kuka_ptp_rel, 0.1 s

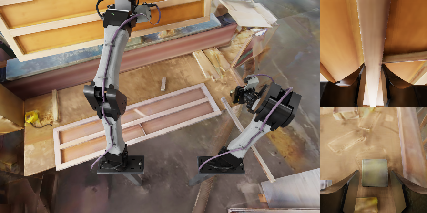R joints -36 111 42 33 -44 -26, 394 -378 22, 87 24 -42, 26 -97 -2, 52. L joints -10 112 134 -51 -26 77, 517 248 412, 85 30 -44, -42 -13 -90, 24. Camera -157 48 856, 48 0 -88, 1 -100 0

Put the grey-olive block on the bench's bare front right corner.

R: PTP_REL {A1 0.07, A2 -1.88, A3 0.53, A4 -2.33, A5 0.07, A6 0.07}
R: GRIP(52.2)
L: GRIP(0.0)
